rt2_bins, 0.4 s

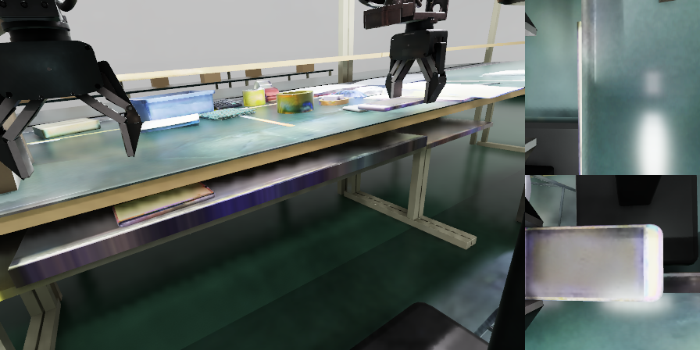R 113 -132 45, 0 0 -100, 100 -1 0, 67. L 108 447 44, 0 0 -100, 0 -100 0, 90. Camera -246 418 126, 82 -44 -35, -50 -86 -9

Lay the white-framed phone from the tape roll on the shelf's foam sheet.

0 120 128 117 128 127 128 179 128 128 128 128 128 128 40
